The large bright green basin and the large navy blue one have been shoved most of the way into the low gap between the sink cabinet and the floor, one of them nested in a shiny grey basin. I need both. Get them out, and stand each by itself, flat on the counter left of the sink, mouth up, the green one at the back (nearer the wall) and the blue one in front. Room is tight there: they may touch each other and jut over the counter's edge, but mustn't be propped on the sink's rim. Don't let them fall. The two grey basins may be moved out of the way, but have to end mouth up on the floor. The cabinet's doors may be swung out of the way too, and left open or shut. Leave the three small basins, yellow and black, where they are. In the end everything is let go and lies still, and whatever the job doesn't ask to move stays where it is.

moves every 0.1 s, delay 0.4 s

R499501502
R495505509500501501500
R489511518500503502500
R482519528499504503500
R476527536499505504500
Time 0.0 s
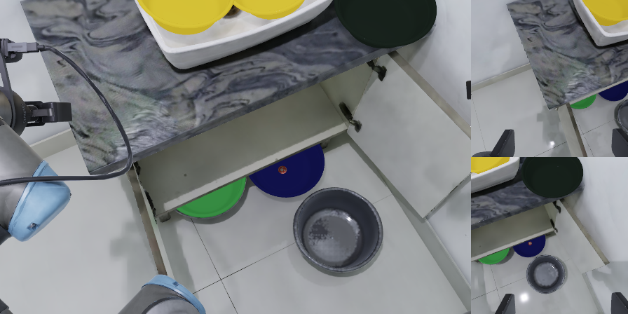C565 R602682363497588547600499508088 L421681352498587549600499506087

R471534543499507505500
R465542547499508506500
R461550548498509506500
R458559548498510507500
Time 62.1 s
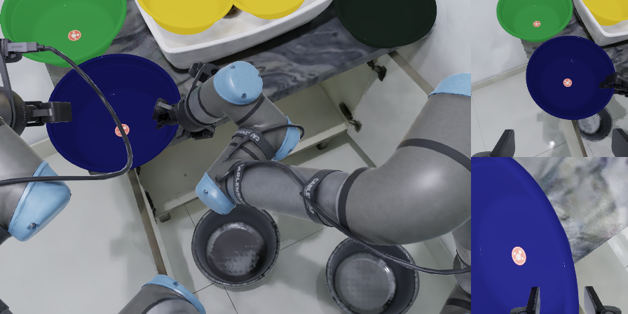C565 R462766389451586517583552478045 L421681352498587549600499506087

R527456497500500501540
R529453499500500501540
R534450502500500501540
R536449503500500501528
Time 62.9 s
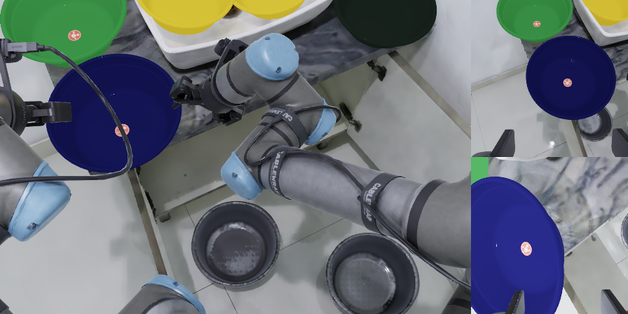C565 R477744389451586516583552478079 L421681352498587549600499506087

R524465503
R518473503
R508485502
R503491501
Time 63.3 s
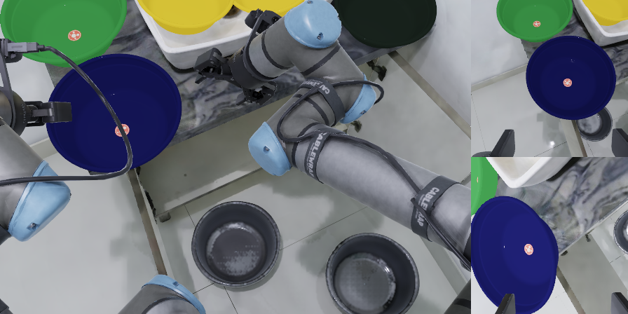C565 R491726390451586516583552478088 L421681352498587549600499506087

R499496500
R499496500
R499496500
R499497500
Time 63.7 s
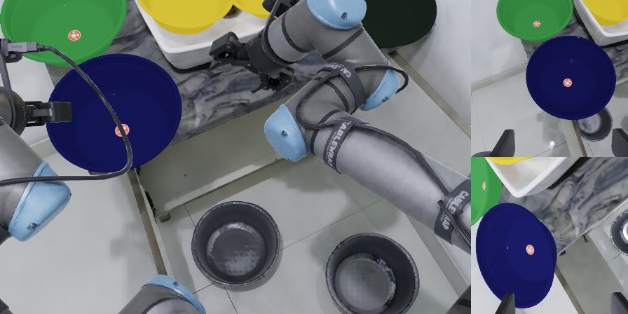C565 R497719391451585516583552478088 L421681352498587549600499506087

R499497500
R499497500
R499497500
R499498500
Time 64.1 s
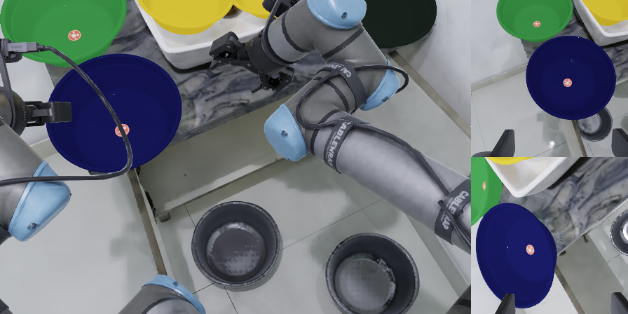C565 R497718391451585516583552478088 L421681352498587549600499506087

R500498500
R500498500
R500498500
hold
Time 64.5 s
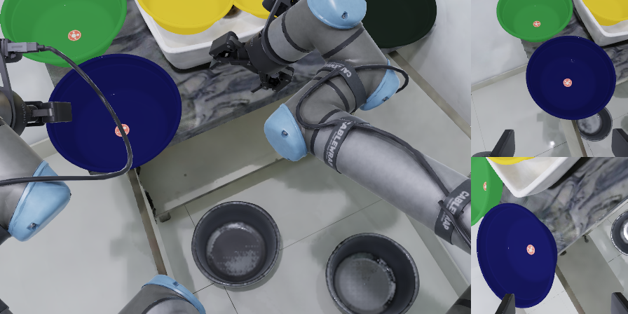C565 R497718391450585516582552478088 L421681352498587549600499506087

hold
hold
hold
hold
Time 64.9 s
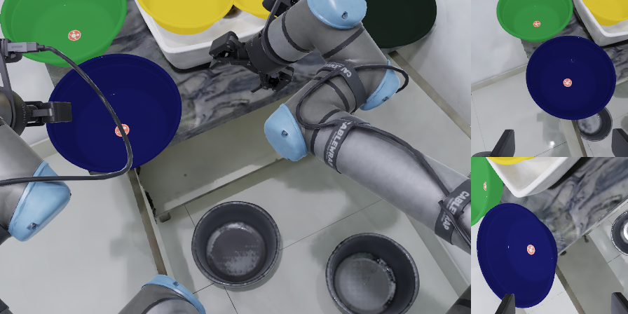C565 R497718391450585516582552478088 L421681352498587549600499506087

done
